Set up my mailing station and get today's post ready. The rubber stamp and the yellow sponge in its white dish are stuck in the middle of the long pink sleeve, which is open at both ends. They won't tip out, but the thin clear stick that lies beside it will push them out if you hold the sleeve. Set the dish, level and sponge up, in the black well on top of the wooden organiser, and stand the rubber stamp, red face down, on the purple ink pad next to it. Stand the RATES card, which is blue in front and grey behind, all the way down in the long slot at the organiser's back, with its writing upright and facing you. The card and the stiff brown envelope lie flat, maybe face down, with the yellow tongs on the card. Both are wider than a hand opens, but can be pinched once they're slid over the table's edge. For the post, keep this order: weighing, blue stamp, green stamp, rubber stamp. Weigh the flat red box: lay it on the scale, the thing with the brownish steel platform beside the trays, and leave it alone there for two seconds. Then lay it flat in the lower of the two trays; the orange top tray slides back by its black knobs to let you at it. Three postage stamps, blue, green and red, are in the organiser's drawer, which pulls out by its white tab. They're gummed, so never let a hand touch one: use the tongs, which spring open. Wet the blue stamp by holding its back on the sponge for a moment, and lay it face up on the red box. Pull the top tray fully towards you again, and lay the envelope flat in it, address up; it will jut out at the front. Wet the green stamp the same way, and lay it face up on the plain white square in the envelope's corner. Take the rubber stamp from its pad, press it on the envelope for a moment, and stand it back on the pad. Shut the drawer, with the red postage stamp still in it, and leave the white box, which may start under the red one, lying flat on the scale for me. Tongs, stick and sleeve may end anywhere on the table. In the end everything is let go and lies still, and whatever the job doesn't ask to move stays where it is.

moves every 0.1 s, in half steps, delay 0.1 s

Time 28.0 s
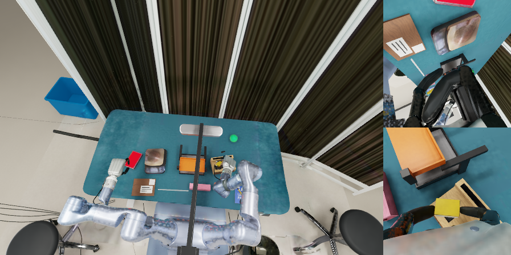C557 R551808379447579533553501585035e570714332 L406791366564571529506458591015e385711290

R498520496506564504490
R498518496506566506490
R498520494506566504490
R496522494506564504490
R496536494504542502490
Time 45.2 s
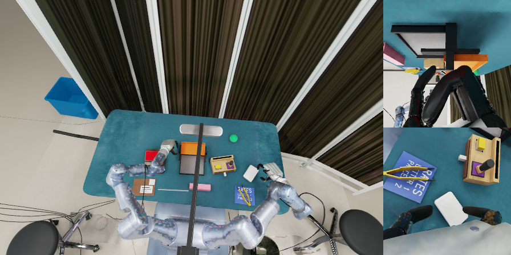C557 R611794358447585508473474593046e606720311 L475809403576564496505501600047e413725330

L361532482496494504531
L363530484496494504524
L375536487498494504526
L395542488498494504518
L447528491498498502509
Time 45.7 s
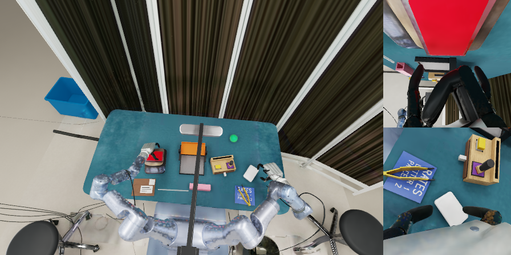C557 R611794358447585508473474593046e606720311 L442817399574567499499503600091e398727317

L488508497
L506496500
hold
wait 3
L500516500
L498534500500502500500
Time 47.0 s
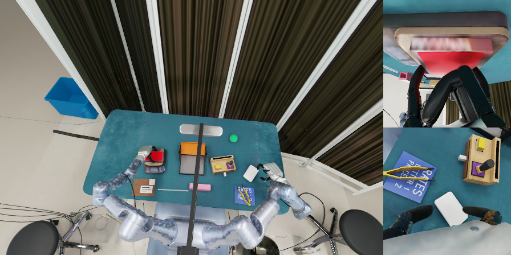C557 R611794358447585508473474593046e606720311 L438825398574567498500503600081e397736312

L502502498500500500482
L502502498500500500482
hold
hold
hold
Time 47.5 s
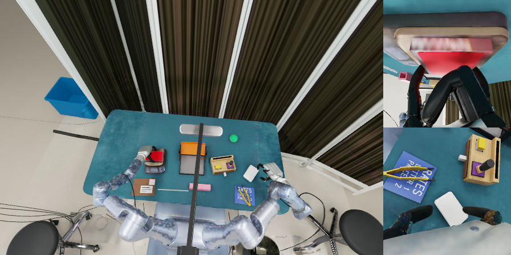C557 R611794358447585508473474593046e606720311 L438825398574567498499503600081e397733312

hold
L502462498
L500424498
L500406508
L506412504
L538432494
L558446491502502502490
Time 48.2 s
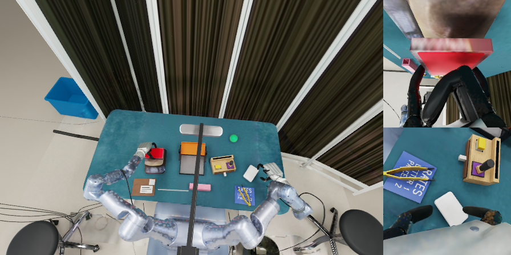C557 R611794358447585508473474593046e606720311 L441808397575567498500504600081e396718316

L589466481
L605476478
L621486473500502500490
L625490473
L627490473500504498490
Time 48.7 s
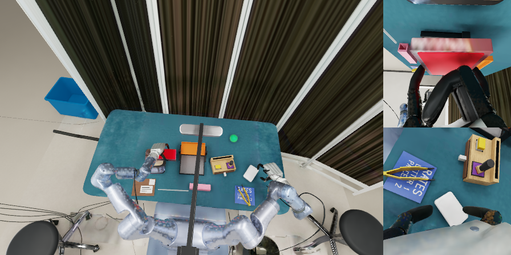C557 R611794358447585508473474593046e606720311 L466801391574567497501504600081e408712327

L627488473
L619494475
L615498476502502500490
L591514479
L577522486
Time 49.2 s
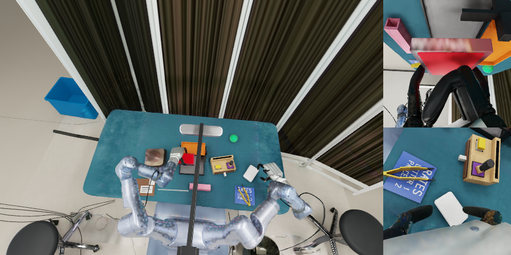C557 R611794358447585508473474593046e606720311 L496801384574567495504504600081e429718338

L552540491502502500490
L540548494
L518564497
L510572499
L500578500
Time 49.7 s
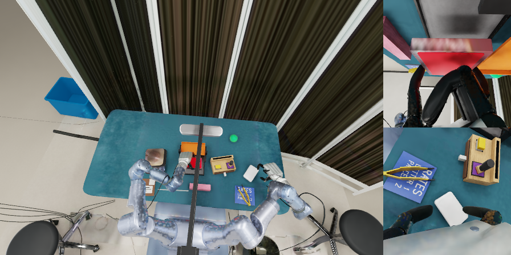C557 R611794358447585508473474593046e606720311 L507816382574567495504503600081e441731339

L500578500
L502544500
L502512500
L502496504
L500496504
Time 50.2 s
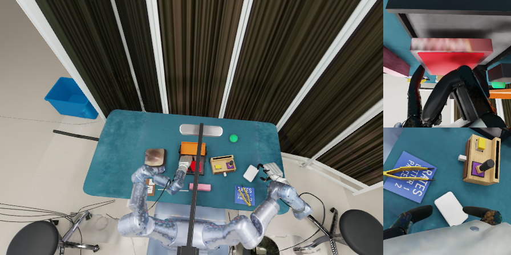C557 R611794358447585508473474593046e606720311 L507826381574567494505503600081e443739337

L500496504
L500496504
L500498504
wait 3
L500512502
L500524502
L500528494
L500526494498500500490
L500514496498500500523
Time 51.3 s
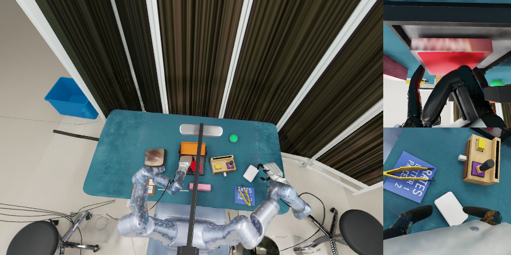C557 R611794358447585508473474593046e606720311 L507830382574567495504503600081e443742336

L502506496498500500523
L502504496500500500510
L502504496
L500504496
L498504496
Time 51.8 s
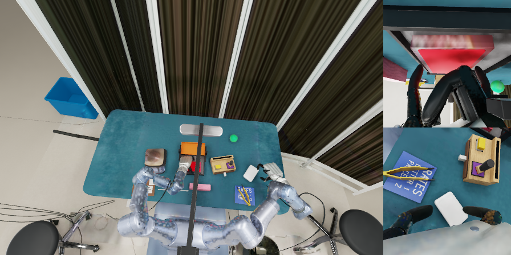C557 R611794358447585508473474593046e606720311 L507830382575566495504503600090e443742336

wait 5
R498492504502494494506 L500462500
R496484506503490488506 L500424500500502500500
R493514512505482476512 L490412507502516500500
R491550515504474468511 L480424499502528500500
R487568515504472466515 L470440494500540500500
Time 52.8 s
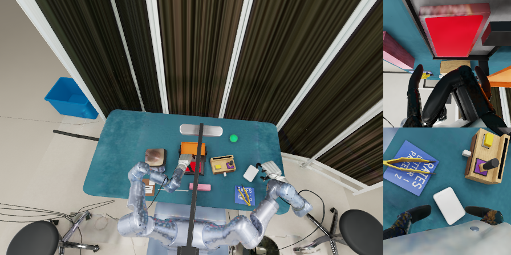C557 R610796360459591506460476589053e604720313 L506818380574567489512503599090e437732338

R489568515504472466513 L467448490500548500500
R489566515504474466516 L461450490500550502500
R489566515504474466512 L463450486500552502500
R487568515504472466515 L463448488502552500500
R489568517504472466512 L461448488502550500500
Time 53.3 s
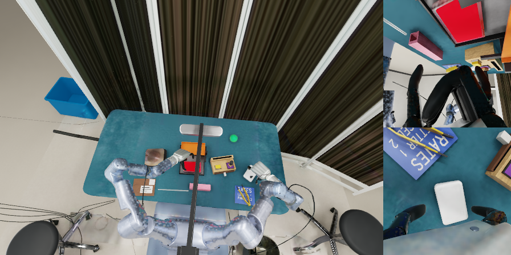C557 R607813364490599504433490574072e600729316 L498804377562566458553503584090e416716333

R491568513502478472513 L461452486500550502500
R493568510503480476509 L463450486500552502500
R496542504501490486506 L465450486500550500500
R500514498 L469448482498550498500
L487468487496528498500
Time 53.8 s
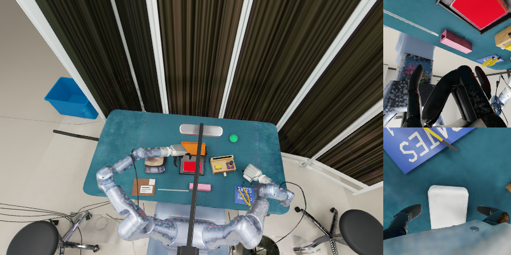C557 R605827366509599506421503561085e596738316 L488792374535568436586504551090e404721324

L504486492496508498500
L504498496
hold
hold
hold
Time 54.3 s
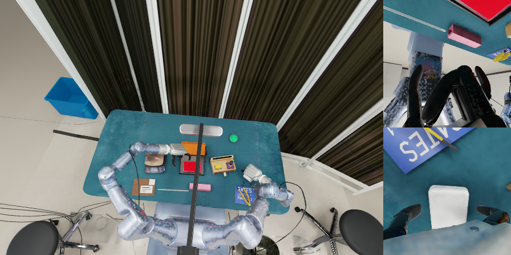C557 R605827366509599506421503562085e596738316 L488789373531567432590504544090e406722326

R502516502
R502534504
R500534498
R500524498
R500512500500502502460
R498504498500502502460
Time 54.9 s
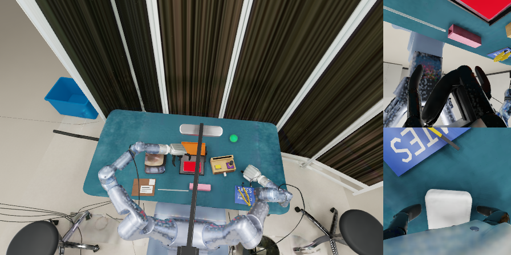C557 R606833367510599506421504562077e597743313 L488789373530567432590504544090e406722326

R498500500500502500483
R498500500500500500486
R498500500500500500486
R500500500500500500486
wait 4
R500462500 L560510495
R500422500 L620520491
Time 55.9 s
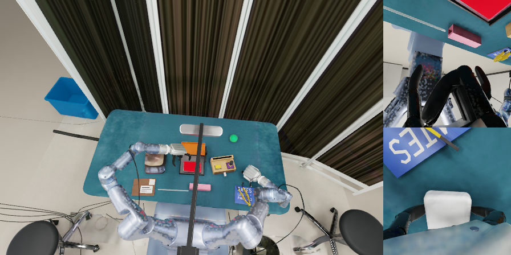C557 R606831365510599505422505563067e596739315 L491790374532566432589504546090e407722327

R498398508 L589516487
R498400506 L524508497
R484412503500494500490 L494504504
R470420502502488500490 L496502500
R440440495502478500490 L496502500
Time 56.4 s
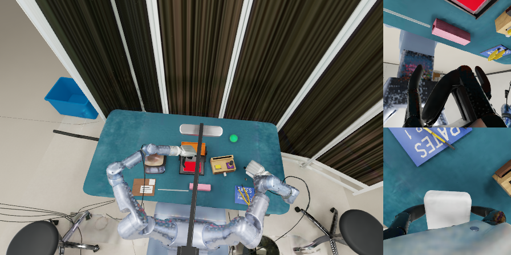C557 R604810366509599506421504561067e592724323 L503791372531567432590504544090e413723331

R421454492502472500490
R393470488500464502490e457462522
R379480487500458500490e449468523
R369488485500456502490
R367490485500456502490
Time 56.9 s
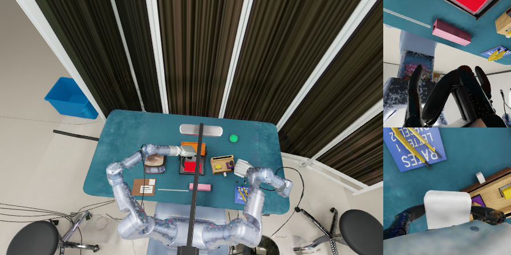C557 R579802363508599509406504534067e581714329 L503791372531567432590504544090e413723331

R367492481500456500490
R367490481500454500490
R367490481500454500490
R367490483500454502490
R367492481500454500490e426480498
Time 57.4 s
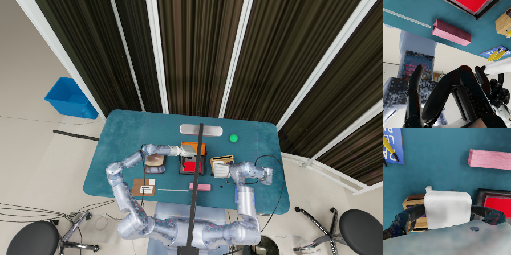C557 R545799359503599511400504495067e561711333 L503791372531567432590504544091e413723331

R369492483502454500490e427480492
R367490483500454500490
R369492481500454500490
R421496488502472500490
R478500495502492500490
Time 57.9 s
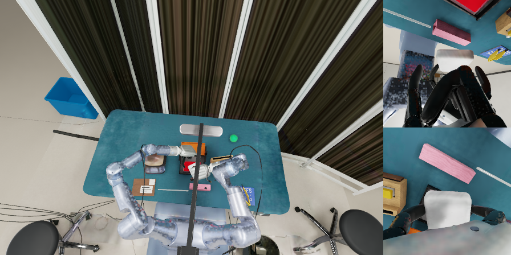C557 R513797354498599511410503457067e543708331 L503791372531567432590504544091e413723331

hold
hold
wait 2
L507516484500496500500
L514532465500494500500
L510532465
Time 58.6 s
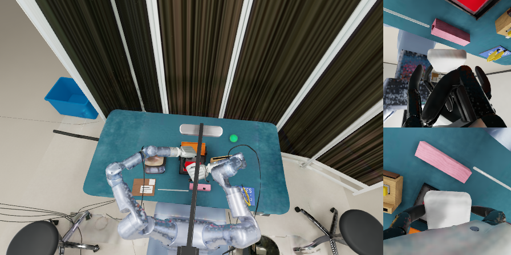C557 R512797354499599512410504456067e541708330 L504793369532567433589504546091e412723331

L509524479
L507512490500498500460
L504504494500500500460
L500500502502500500478
L500500500500500500485
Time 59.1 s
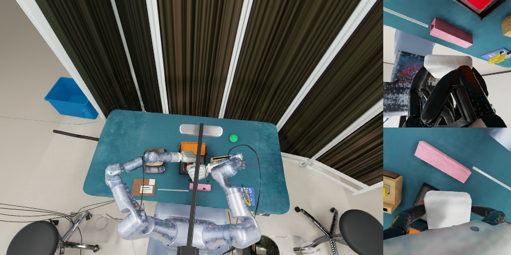C557 R512797354498599512410504456067e541708330 L505797365533567433588504547068e411724330

L500500500500500500485
L500500500500500500485
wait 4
R500500500500500500538
R500500500500500500538
R500500500500500500519
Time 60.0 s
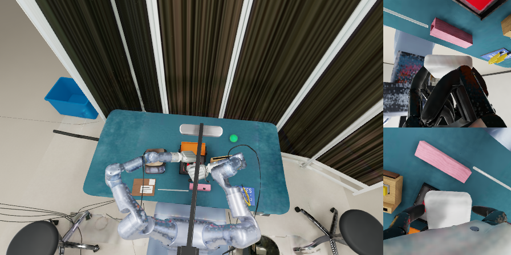C557 R512797354498599512410504456080e541708330 L505797365533567433588504547068e411724330

R500500500500500500505
hold
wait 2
R500454496
R500408492
R524424497498514508500 L479486511500490500490
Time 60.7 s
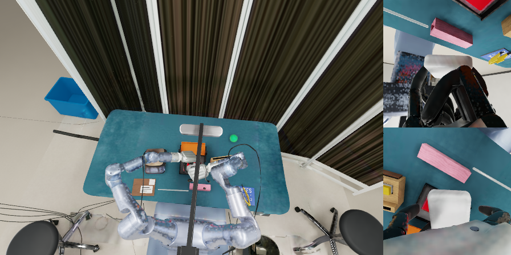C557 R512792353499599511410504456090e542705330 L505797365533567433588504547068e410723329

R554464499497530514500 L455474521500480500490
R580494500493542518500 L416502541502466500490
R584500501493546522500 L393532550500456500490
R588506499493550520500 L379546553500450502490
R586504499493550522500e608518500 L383542551500452500490
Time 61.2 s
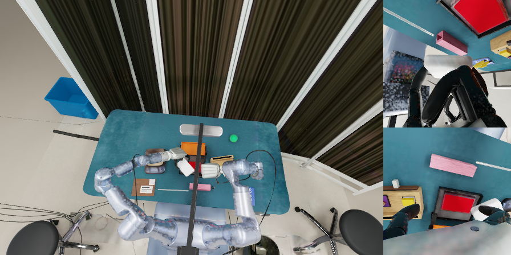C557 R529785353488599510402490486090e556701331 L487799374550566444572504569068e401721322

R586504501493548522500e616520491 L383542551500452500490
R588506501493548522500 L383540553500450500490
R588506499493548522500 L385542551500452500490
R588504501493548520500 L385544551500452500490
R588504501493548520500e598520456 L387544550500452500490
